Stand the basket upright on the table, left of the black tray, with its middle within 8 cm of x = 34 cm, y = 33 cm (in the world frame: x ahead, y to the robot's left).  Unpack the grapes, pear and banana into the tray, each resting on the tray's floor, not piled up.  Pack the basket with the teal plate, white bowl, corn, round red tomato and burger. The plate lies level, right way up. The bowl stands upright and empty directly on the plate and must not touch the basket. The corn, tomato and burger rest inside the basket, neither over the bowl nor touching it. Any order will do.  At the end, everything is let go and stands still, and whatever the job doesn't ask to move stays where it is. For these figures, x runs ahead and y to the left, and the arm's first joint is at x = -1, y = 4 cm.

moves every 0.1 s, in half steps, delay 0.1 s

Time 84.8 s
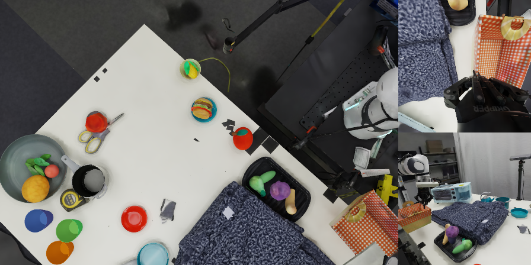C582 R632770185514597518572477565006e644634266

R492578454496488495494
R489556459495496498494
R488540460
R486532462
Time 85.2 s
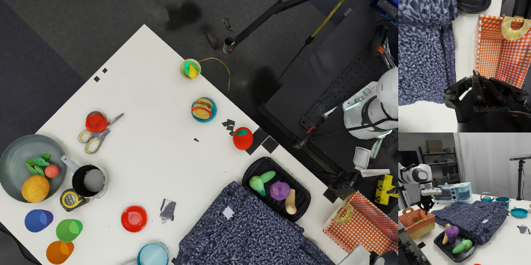C582 R633783183516597520565475572006e640639257

R487530464
R487532464
R488526466
R488518466
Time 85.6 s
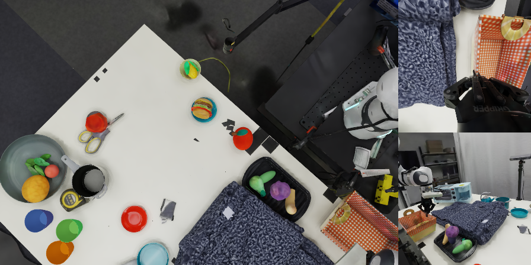C582 R633787183516597519564475572006e640641254

R486510467
R485506465
R485504465496502501534
R486504467496502501534
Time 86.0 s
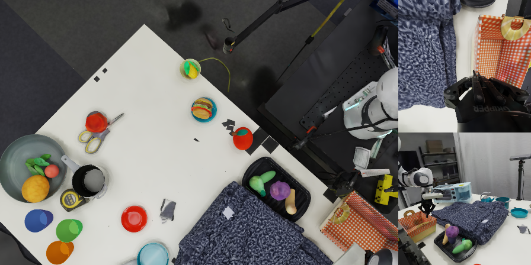C582 R633788182517597519564475572006e639641253

R487504469496502501533
R487506471496502501524
R487506471496502501515
R487506471496502501506
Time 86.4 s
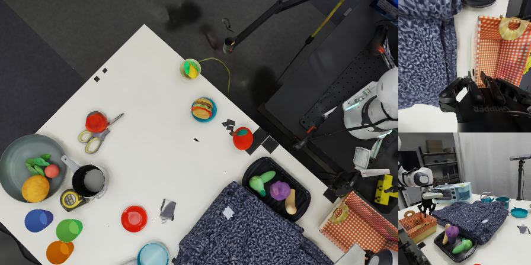C582 R633788182516597519564475572033e639641253

R487506471
R487506471
R489506474
R489508483
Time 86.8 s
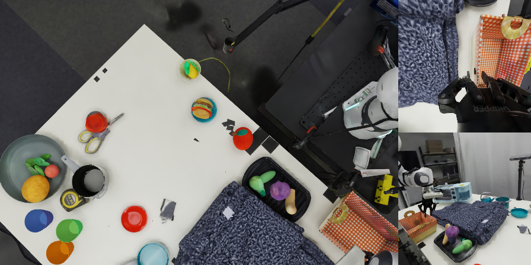C582 R633788180516597518564476573040e639642253

R492508490
R494506496
R495502498
R495502498
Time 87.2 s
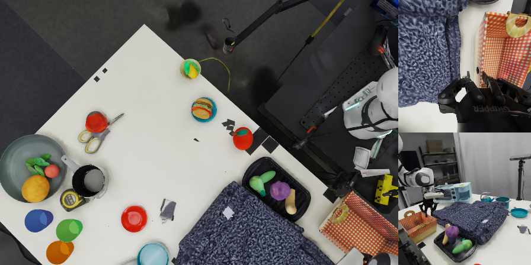C582 R632788179517597517565476572040e638643252

R496500499
R496500499
R496500499
R496500499
R496500499
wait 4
